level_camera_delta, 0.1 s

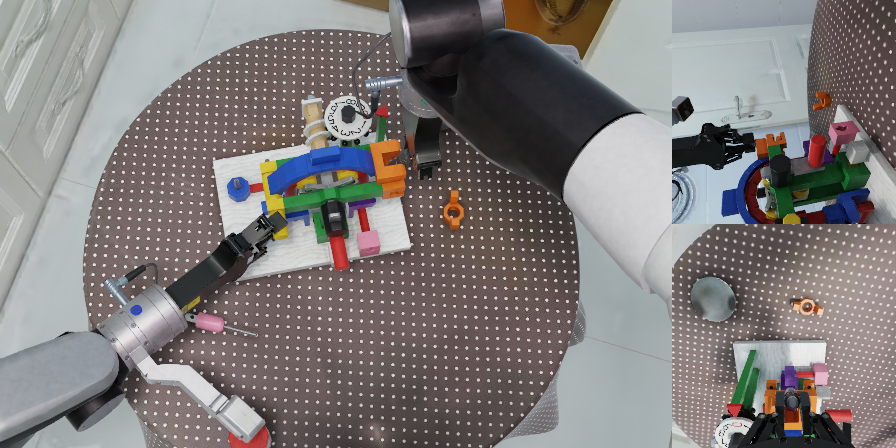R 84 911 391, -1 100 0, 19 0 -98, 14. L -68 953 317, 74 13 66, -16 99 -2, 16. Camera 1075, 0 95 32, 100 0 0

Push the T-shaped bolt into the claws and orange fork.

R496497499501500498496 L502501499500500500484
